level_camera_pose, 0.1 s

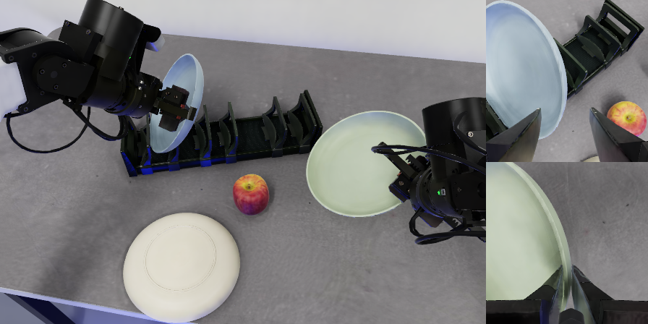R 242 449 307, 13 82 55, 72 30 -63, 6. L -109 406 437, 38 74 55, 86 -6 -51, 41. Camera 615, 0 78 63, 100 0 0
R561612327513582555572530437006 L473601359538574555586494449041

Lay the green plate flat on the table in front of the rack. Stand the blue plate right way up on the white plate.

R561617321500583555569540440000 L472602360537575555587494450042
